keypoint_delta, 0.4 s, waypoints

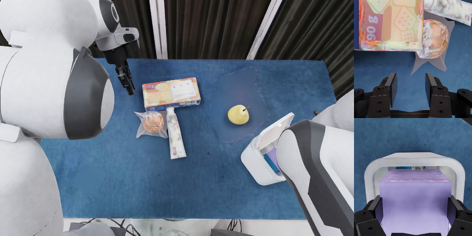R 312 632 156, 1 100 0, -85 0 -52, 64. L -159 756 413, 25 82 -52, 15 -56 -81, 32. Camera 853, 0 93 37, 100 0 0

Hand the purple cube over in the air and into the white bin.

R504554507486501489510498503 L500500500499503503501497497
